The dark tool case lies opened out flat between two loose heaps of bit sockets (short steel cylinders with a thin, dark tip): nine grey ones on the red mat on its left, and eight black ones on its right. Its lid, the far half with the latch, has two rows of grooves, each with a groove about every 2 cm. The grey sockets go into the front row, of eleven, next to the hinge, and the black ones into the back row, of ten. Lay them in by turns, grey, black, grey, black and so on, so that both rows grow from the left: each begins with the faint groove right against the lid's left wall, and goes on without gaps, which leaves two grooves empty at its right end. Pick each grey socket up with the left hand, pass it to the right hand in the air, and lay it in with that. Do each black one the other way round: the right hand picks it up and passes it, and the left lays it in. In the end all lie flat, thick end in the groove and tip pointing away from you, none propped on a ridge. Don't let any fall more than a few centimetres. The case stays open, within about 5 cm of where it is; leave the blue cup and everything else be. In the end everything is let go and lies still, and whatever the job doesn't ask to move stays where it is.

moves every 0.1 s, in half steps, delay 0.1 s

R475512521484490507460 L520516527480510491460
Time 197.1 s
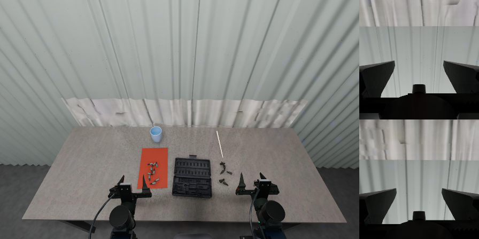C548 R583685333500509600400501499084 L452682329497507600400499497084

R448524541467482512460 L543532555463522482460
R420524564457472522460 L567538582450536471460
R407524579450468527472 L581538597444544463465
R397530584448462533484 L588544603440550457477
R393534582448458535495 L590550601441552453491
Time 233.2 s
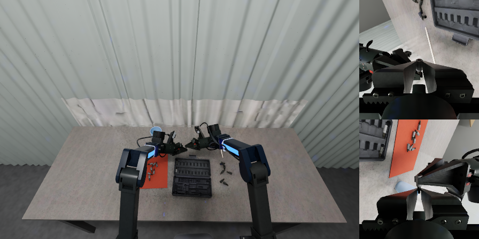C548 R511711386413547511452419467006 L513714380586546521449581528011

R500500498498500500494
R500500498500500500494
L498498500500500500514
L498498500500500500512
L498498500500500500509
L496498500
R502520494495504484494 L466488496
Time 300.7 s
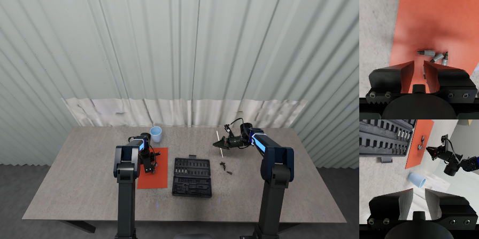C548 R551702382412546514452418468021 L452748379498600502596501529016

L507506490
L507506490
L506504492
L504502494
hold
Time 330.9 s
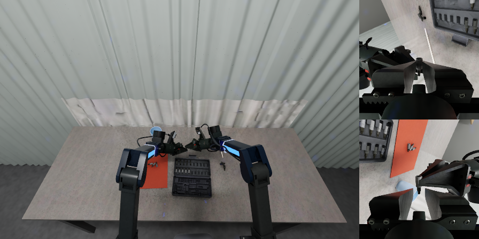C548 R512711385413547513452418468015 L513714380586547520449581528011

R500502500498500500492
R500502500498500502494
R498500500498500502494
R498500500500500500494
L500500500502500500514
L500500500502500500513
L498498500500500500509
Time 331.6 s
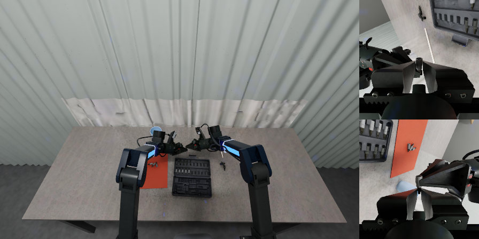C548 R512711385413547513451418469006 L513714380586547520449581528021

L496498498
R512524493493504478494 L462486494
R525548485486510457494 L428472492
R536578466480518431494 L396464496
R539590452479522417494 L388466496
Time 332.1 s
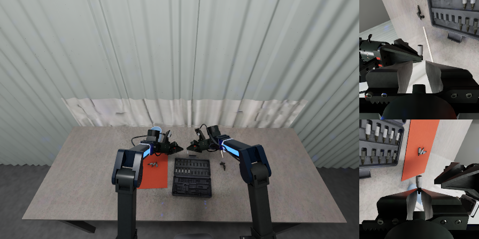C548 R515718383423562514436427477006 L504711380586547521449581527022

R537594448481526409494 L410476493
R537596450483530407494 L434482492
R536594462487532413494 L472490492
R536592468491532419494 L494500492
R531568480495522450494 L504504494
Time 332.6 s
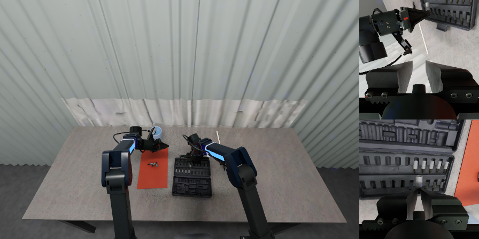C548 R520739373483598513401483498006 L486705380585547522448581528022

R523550487497512476494 L504502496
R516536499500506492494 L504502496
R512534503 L504502496
R510524501
R510516499
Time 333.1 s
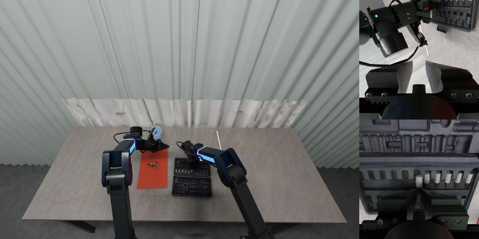C548 R522750371498599512400498504006 L486706380586547521449581528022

R510508499
R510508501
R510510501
R510508499
R510508499
R510510499
R510508499
R508508498
R508508498
R508508498
R508502498
R508496498
R508494498
R508494498
R508494498
R508494498
R506494496
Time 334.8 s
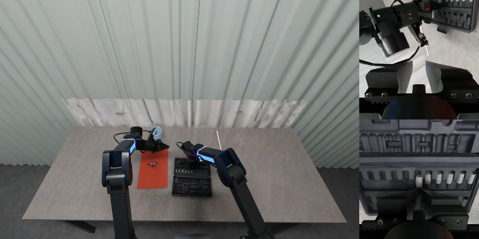C548 R522750371499599513400499505006 L487706380586547521449581528022

R504494496
R504494496
R504494498
R502494500
R500496500
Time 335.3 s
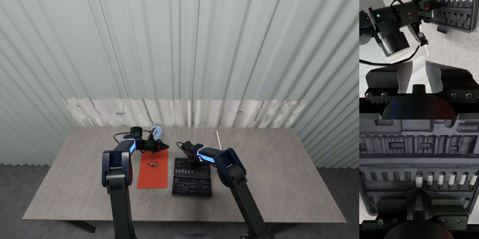C548 R523750371500599512400500505006 L487706380586547521449581528022

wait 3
R500502500
R500508500
R500510502
R500512502
R500512500
R500510500
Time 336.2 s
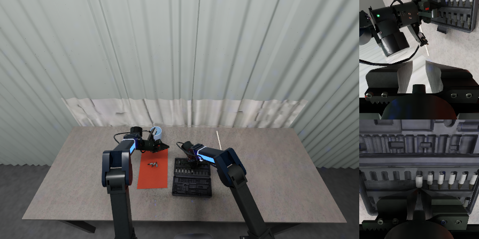C548 R523751371500599512400500505006 L487706379586547521449581528022

R500508500
R500508500
R500508500
R500506500
hold
hold
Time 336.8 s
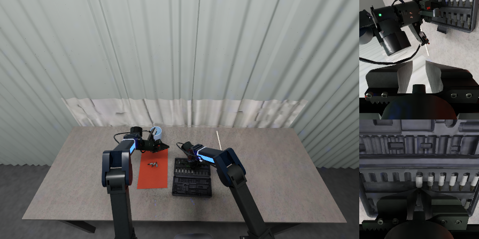C548 R523751371500599512400500505006 L487706379586547521449581528022

hold
R500500500500500502514
R500500500500500502510
R500500500498500500506
R500498498
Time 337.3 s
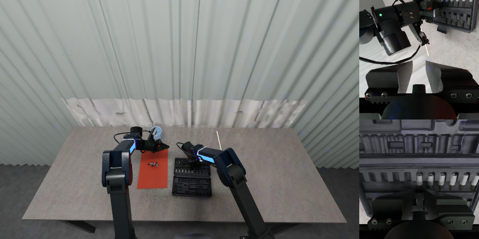C548 R523752371500599512400500505016 L487706380586547521449581528022

R500478496
R500458496
R518442501498492500500
R534436506498486500500
R576450510494478498500
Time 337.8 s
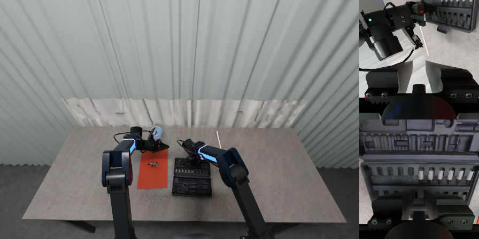C548 R525744371500599512400500503016 L487706380586547521449581528022

R605462512490474497500
R621478513490470497500
R621488513490468497500
R613500513492468500500
R614508511492468500500
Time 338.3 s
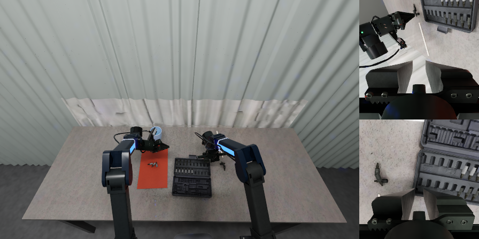C548 R551738375500600505401501485016 L487706379586547521449581528022

R601518512492468502500
R590526511492470502500
R556536505494478502500
R530538502496486502500
R508522502500492504500
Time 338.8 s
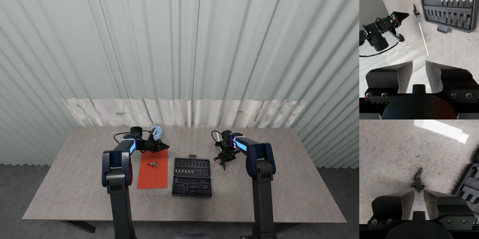C548 R575745378501600499406501467016 L487706379586547521449581528022

R496508502502496504500
R494500504
R494498504
R494496502
R494496502
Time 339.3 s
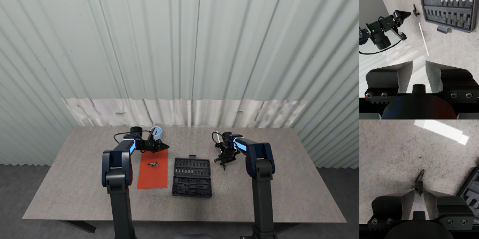C548 R574746377500600500406500465016 L487706379586547521449581528022

R496496502
hold
hold
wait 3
R500522500
R500544500
